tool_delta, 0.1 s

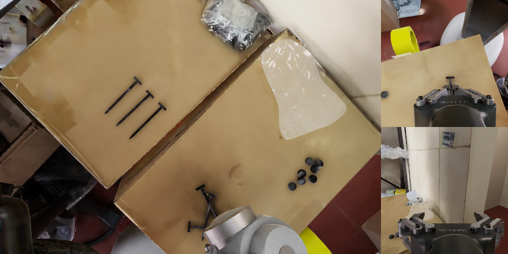R 482 524 -184, -25 25 93, 97 0 26, 102. L 154 663 -236, 14 96 -25, -87 0 -49, 3. Camera 729, 12 99 -6, 99 -12 0

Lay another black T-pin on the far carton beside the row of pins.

L499500500500500500497
